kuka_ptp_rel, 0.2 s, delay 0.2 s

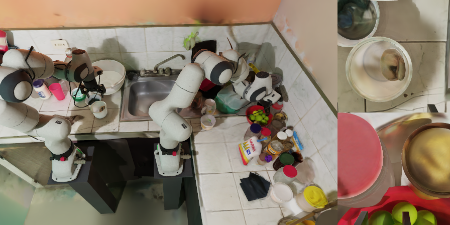R joints -50 33 -21 -112 -4 163 38, 227 -979 109, -6 -40 -91, -99 17 -1, 38. L joints -13 -21 -11 -157 -6 135 -18, 348 163 190, -1 0 -100, 0 -100 0, 88. Camera -599 -267 1189, 62 -3 -78, -5 -100 0

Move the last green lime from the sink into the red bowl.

R: PTP_REL {A1 1.00, A2 -3.42, A3 -0.27, A4 -2.68, A5 -0.14, A6 -1.95, A7 0.16}
R: GRIP(78.3)
L: GRIP(87.5)
